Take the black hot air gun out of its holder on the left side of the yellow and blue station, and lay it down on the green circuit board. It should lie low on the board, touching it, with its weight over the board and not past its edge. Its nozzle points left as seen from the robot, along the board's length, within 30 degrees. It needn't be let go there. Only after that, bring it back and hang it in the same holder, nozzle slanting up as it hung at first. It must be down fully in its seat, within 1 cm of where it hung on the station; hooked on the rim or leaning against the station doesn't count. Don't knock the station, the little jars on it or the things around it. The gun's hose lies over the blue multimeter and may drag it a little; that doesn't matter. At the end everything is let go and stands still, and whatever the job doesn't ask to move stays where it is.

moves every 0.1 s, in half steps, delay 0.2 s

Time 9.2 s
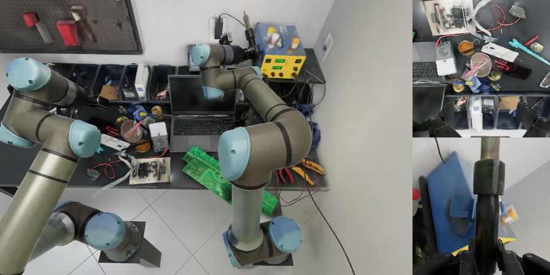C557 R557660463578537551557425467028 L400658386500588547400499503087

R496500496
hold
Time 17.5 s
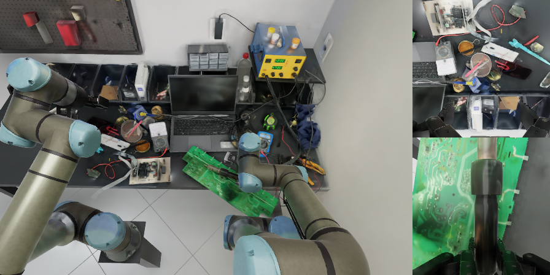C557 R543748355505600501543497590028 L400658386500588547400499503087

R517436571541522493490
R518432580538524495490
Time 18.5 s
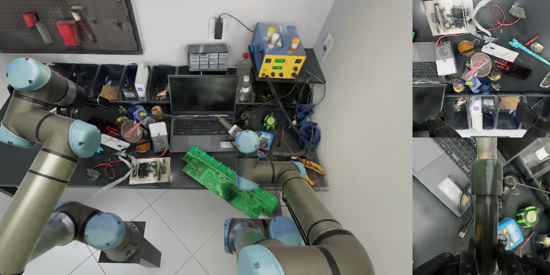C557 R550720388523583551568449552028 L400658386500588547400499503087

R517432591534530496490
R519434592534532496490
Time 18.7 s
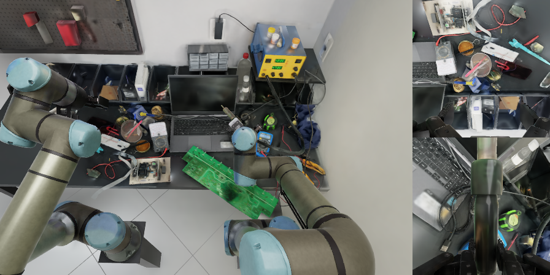C557 R552715396529576558572443540028 L400658386500588547400499503087

R519434592532534498490
R518434589530534498490
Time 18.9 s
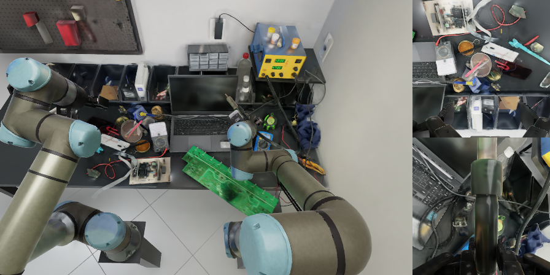C557 R554709404535569563574438526028 L400658386500588547400499503087

R517434591528536496490
R515438591526538496490
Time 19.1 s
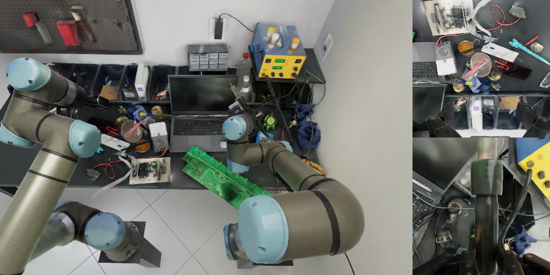C557 R555703412543563565576436512028 L400658386500588547400499503087

R517438591523542494490
R516438589519542493490
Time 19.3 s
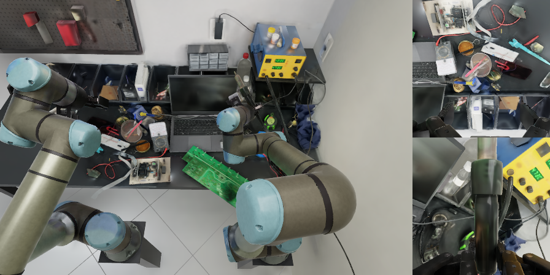C557 R557697420551557565576435498028 L400658386500588547400499503087

R516438589513542491490
R514440589511542491490
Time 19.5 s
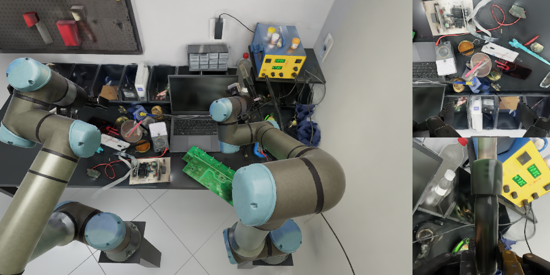C557 R558692428560551561573434484028 L400658386500588547400499503087

R514440589507544486490
R514440589505544484490
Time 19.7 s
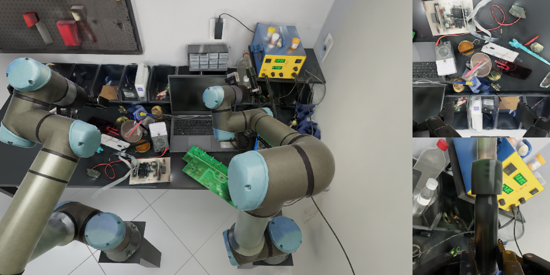C557 R560687436569547555568433472028 L400658386500588547400499503087

R511438591503538482490
R511438591501532484490
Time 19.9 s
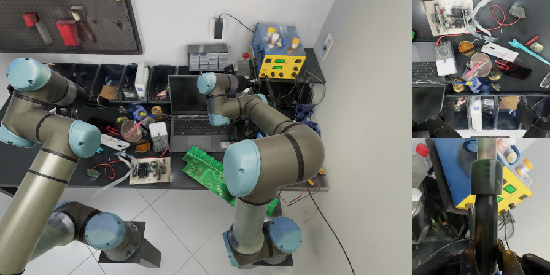C557 R561682444578543545561431462028 L400658386500588547400499503087

R510444585501518490490
R508448579500508496490
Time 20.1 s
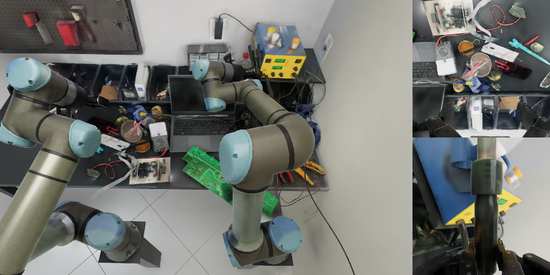C557 R562676453585539536552428455028 L400658386500588547400499503087

R508460563
R506468553
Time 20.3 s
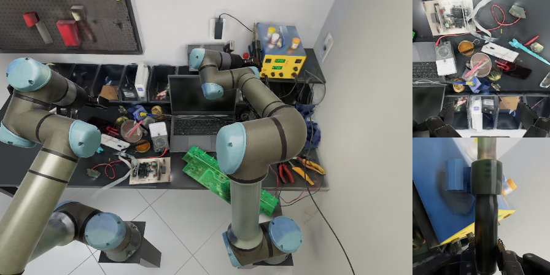C557 R563671460588536531547426452028 L400658386500588547400499503087

R506480532
R504486522
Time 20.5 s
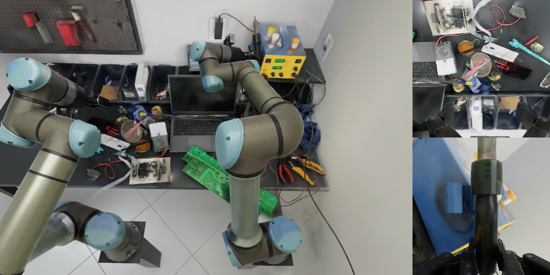C557 R563668466588536531547426452028 L400658386500588547400499503087

R503492510
R504496504
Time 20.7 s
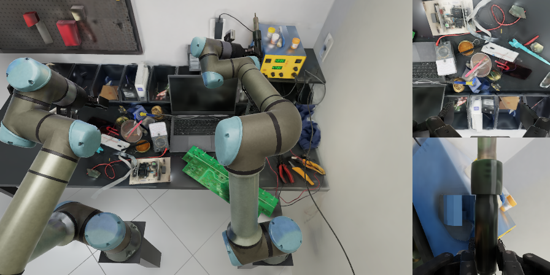C557 R563666468588536531547426452028 L400658386500588547400499503087

R504498502
R502498500
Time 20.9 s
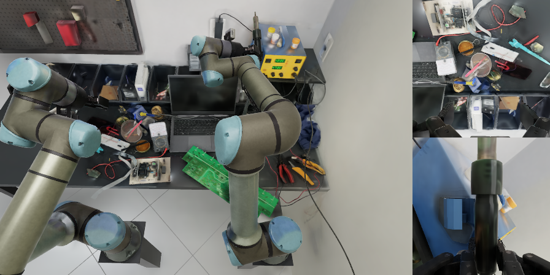C557 R563666469588536531547426452028 L400658386500588547400499503087

R502496502
R502496500
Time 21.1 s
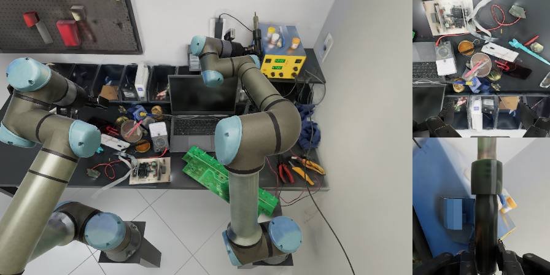C557 R563666469588536531547426452028 L400658386500588547400499503087

R502496500
R502500500
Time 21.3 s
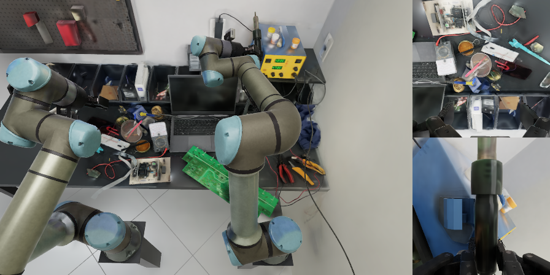C557 R563665469588536531547426452028 L400658386500588547400499503087

hold
hold
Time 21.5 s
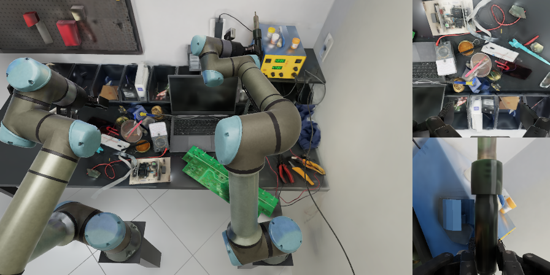C557 R563665469588536531547426452028 L400658386500588547400499503087

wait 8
R499510508
R499520514502502500490
R499522518
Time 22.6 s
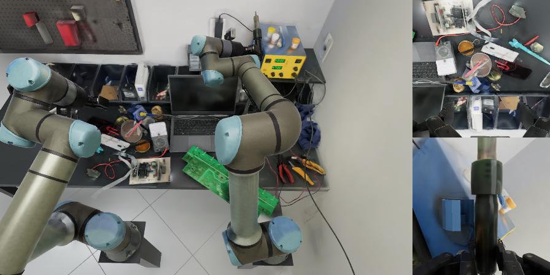C557 R563665469588536531547426452028 L400658386500588547400499503087

R499520516
R499520518
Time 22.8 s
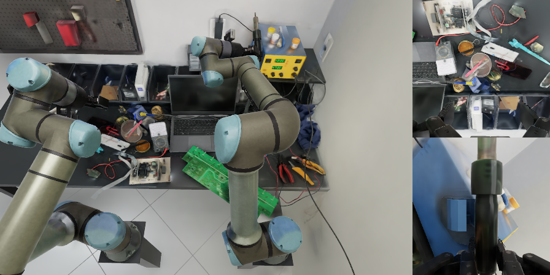C557 R563668471588536531547426451028 L400658386500588547400499503087

R499516512
R499514514
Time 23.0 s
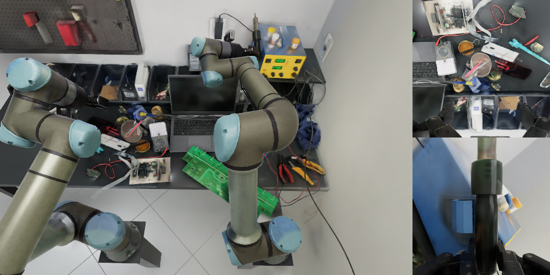C557 R563669472588536531547427451028 L400658386500588547400499503087

R499516512
R499514512
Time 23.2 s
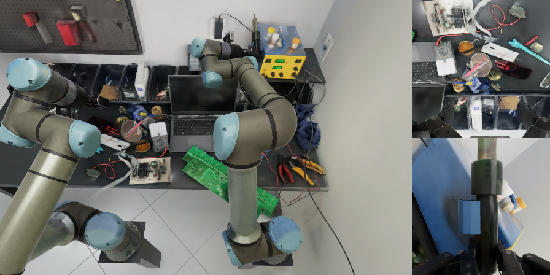C557 R563671473588536531547427451028 L400658386500588547400499503087

R499508508
R500506506
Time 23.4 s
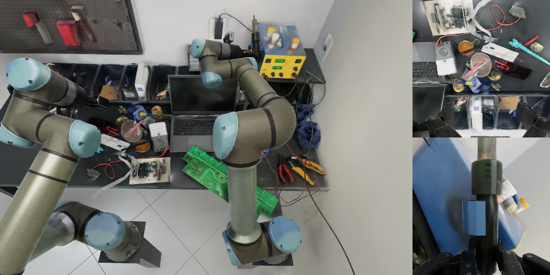C557 R563672474588536531547427451028 L400658386500588547400499503087

R500508504
R500506500
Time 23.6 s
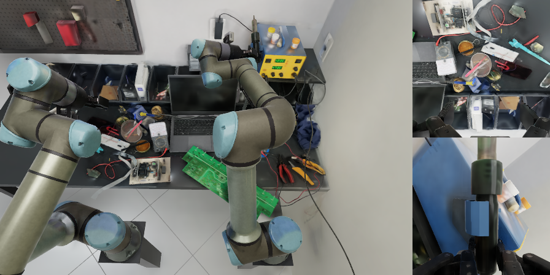C557 R563673475588536531547427451028 L400658386500588547400499503087

R500506496
R500508494
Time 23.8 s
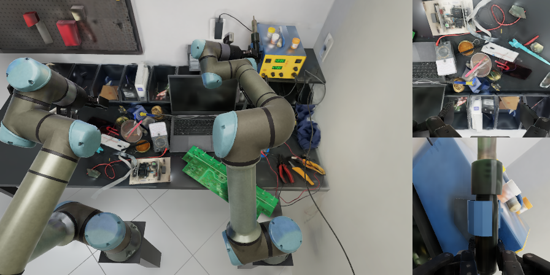C557 R563674475588536531547427451028 L400658386500588547400499503087

R499508490
R499510488
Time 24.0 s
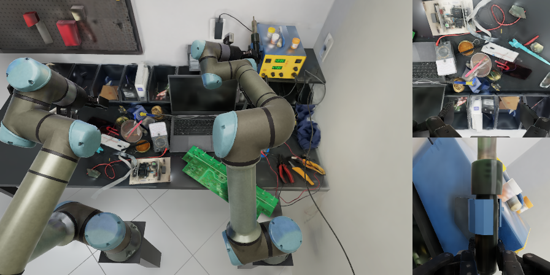C557 R563674475588536531547427451028 L400658386500588547400499503087

R499510486
R499508488
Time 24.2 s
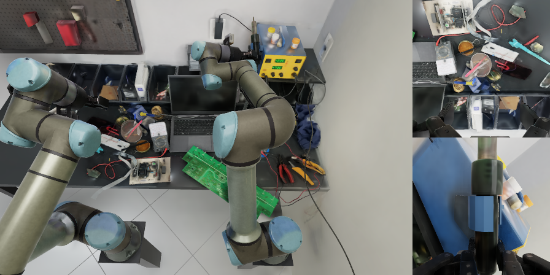C557 R563675474588535530547427451028 L400658386500588547400499503087

R499508488
R499506490
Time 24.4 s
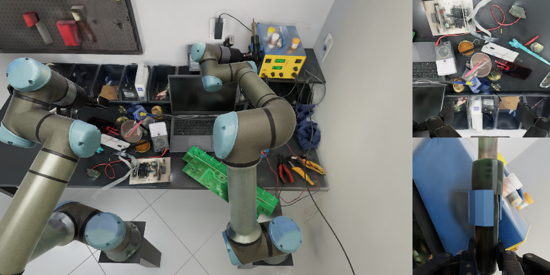C557 R564676473588535530546426451028 L400658386500588547400499503087

R499506490
R497504492
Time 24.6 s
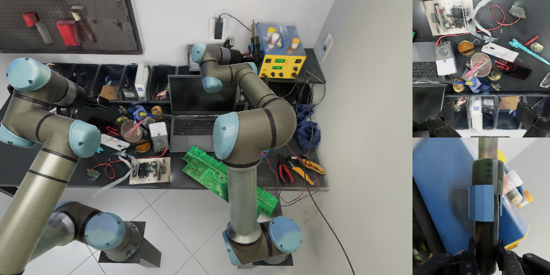C557 R564677472588536530546426451028 L400658386500588547400499503087

R497504492
R496502494
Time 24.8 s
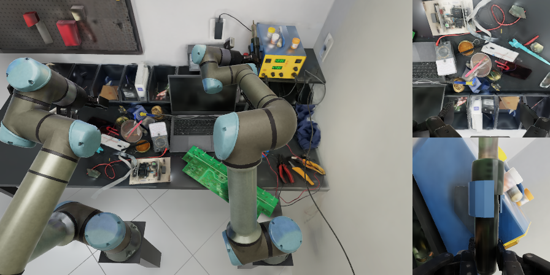C557 R564677471588536530546426451028 L400658386500588547400499503087

R496502494
R496502494
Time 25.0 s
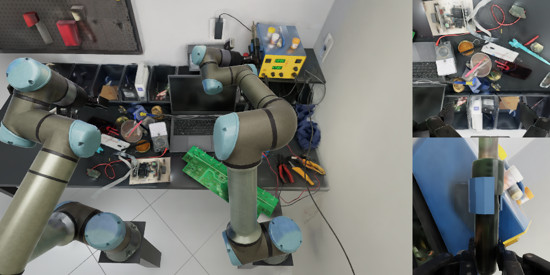C557 R564678470588536530546426451028 L400658386500588547400499503087

R496502494
R496502496
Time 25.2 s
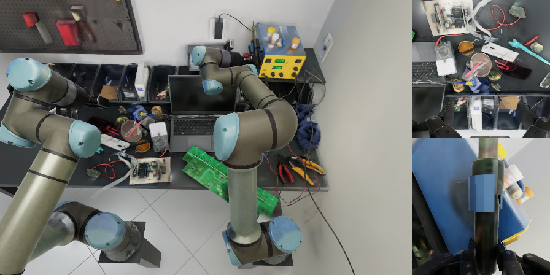C557 R564678470588536530546426451028 L400658386500588547400499503087

R496500496
R498502496
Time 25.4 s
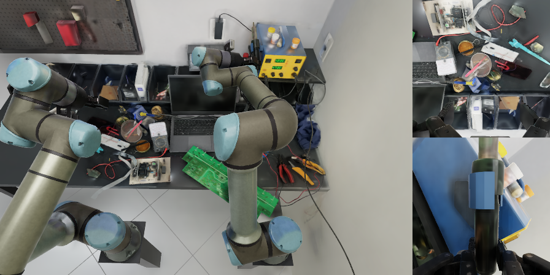C557 R564678469588536530546426451028 L400658386500588547400499503087

R498502494
R498502494
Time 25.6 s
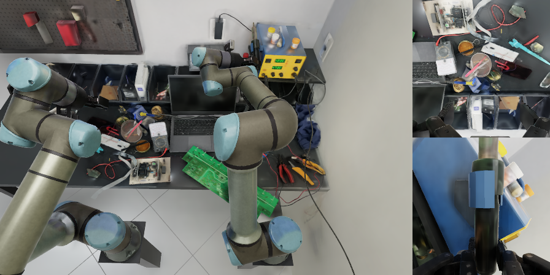C557 R564679469588536530546426451028 L400658386500588547400499503087

R496502494
R496500496
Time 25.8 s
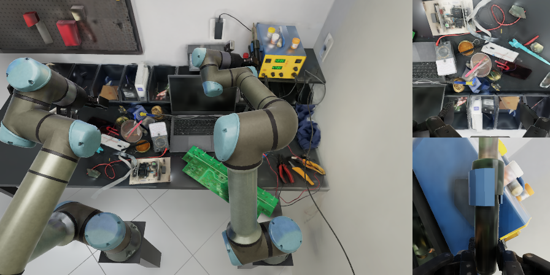C557 R564679469588536530547426451028 L400658386500588547400499503087

R496500496
R498500496
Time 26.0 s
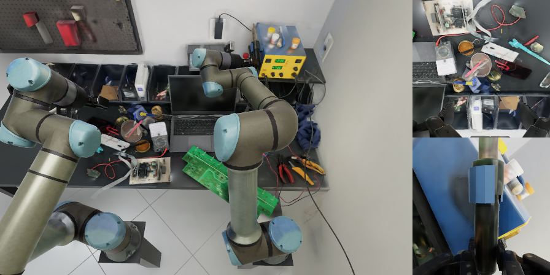C557 R564679468588536530547426451028 L400658386500588547400499503087

R498500498
hold
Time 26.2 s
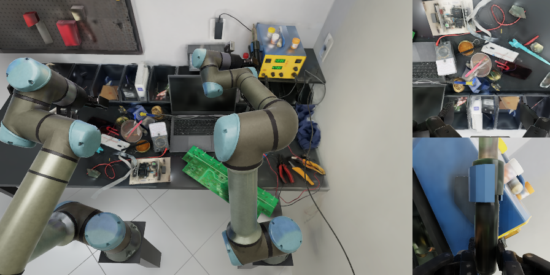C557 R564680468588536530547426451028 L400658386500588547400499503087

R496498500
R496498500
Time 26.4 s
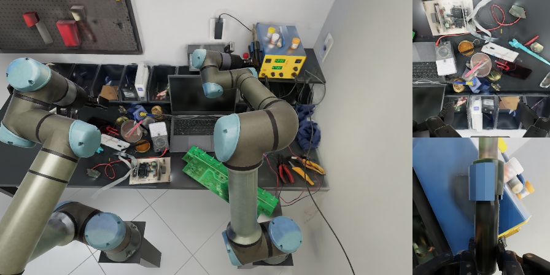C557 R564680468588536530547426451028 L400658386500588547400499503087

hold
hold
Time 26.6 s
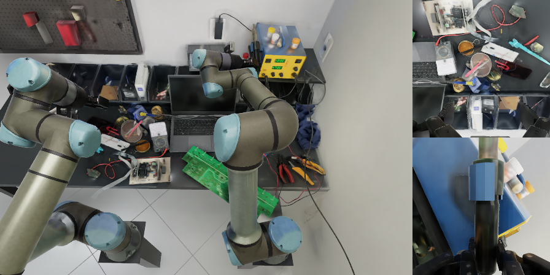C557 R564680468588536530547426451028 L400658386500588547400499503087

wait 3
R500498500500500502535
R500498500500500502535
R500498500500500500535
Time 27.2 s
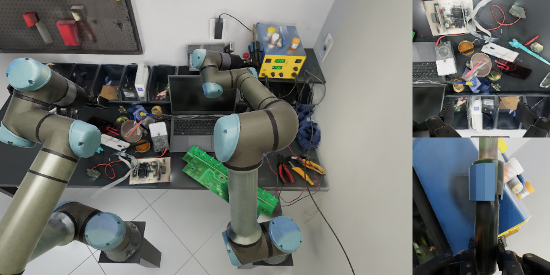C557 R564680468588536531547427451028 L400658386500588547400499503087

R502500500500500500527
R502502500500500500515
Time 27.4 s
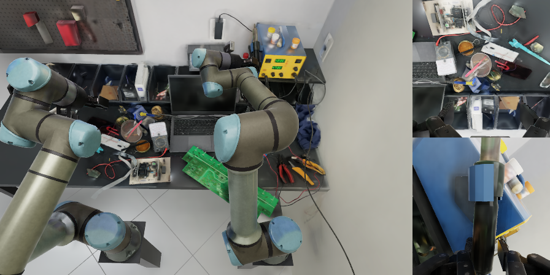C557 R564679468588536531547427451042 L400658386500588547400499503087

R500506500
hold
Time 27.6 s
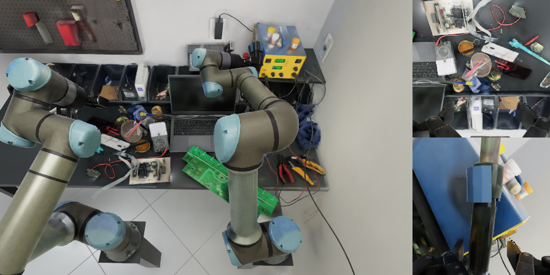C557 R564679468588536531547427451061 L400658386500588547400499503087

hold
hold
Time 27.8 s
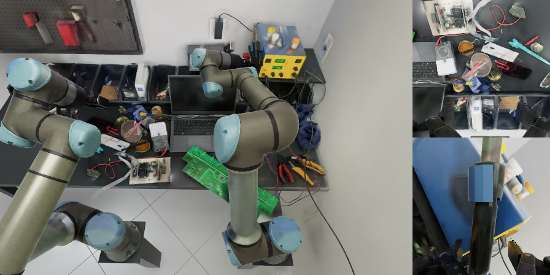C557 R564679468588536531547427451063 L400658386500588547400499503087

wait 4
R485488491500500500524
R469476480500500500524
R446456466500500500524
